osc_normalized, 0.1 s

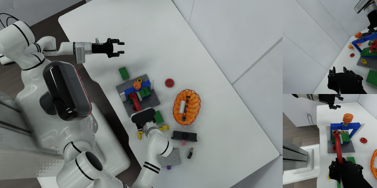R 259 -113 78, 5 49 -87, 99 -12 -1, 22. L 330 222 146, 90 -42 -13, -38 -59 -71, 36. Camera 144 -314 1347, 13 24 -96, 87 -49 -1

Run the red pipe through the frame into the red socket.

[-0.008, 0.067, -0.013, 0.000, 0.000, 0.000, 1.00, 0.000, 0.000, 0.000, 0.000, 0.000, 0.000, -0.36]
